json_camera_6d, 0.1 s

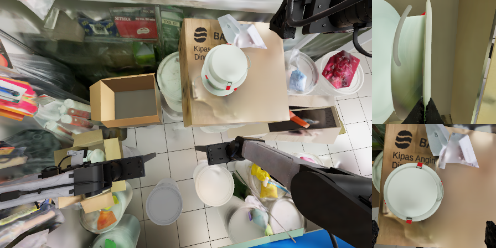R 224 -208 280, -10 -40 91, 99 -13 6, 94. L -522 228 753, -5 6 100, 98 -17 6, 3. Camera 568, 8 -16 -98
{"right": {"position": [0.224, -0.208, 0.280], "rotation": [-0.095, -0.906, -0.412, 0.990, -0.129, 0.055], "gripper": 0.094}, "left": {"position": [-0.522, 0.228, 0.753], "rotation": [-0.171, -0.984, 0.047, 0.984, -0.168, 0.062], "gripper": 0.003}}

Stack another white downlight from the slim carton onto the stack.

{"right": {"position": [0.224, -0.208, 0.280], "rotation": [-0.095, -0.906, -0.413, 0.990, -0.129, 0.056], "gripper": 0.094}, "left": {"position": [-0.501, 0.216, 0.691], "rotation": [-0.183, -0.982, 0.045, 0.983, -0.183, 0.018], "gripper": 0.000}}
